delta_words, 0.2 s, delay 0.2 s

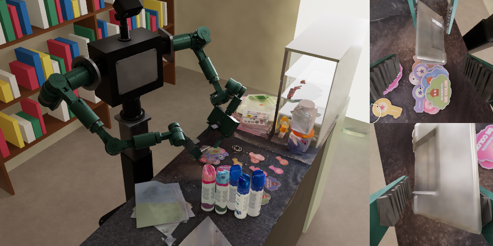R 53 1194 1469, 34 84 42, 60 15 -79, 55. L 131 1145 1514, -50 84 -23, -59 -14 79, 79. Base. Camera 1281, 0 56 83, 100 0 0

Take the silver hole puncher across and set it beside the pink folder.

R right 0 close 20 L left 31 down 47 near 8 tipaway 0 open 1 B500500500
